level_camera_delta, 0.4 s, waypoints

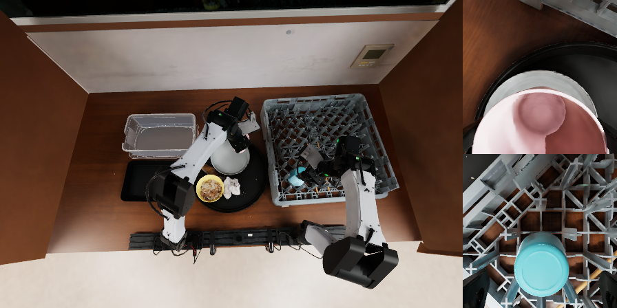R 284 745 221, -32 91 27, 66 1 75, 83. L 32 741 346, 30 94 18, 49 1 -87, 75. Camera 895, -1 93 36, 100 1 0

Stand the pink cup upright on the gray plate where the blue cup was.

R501501498500500500501 L496517492496502502459
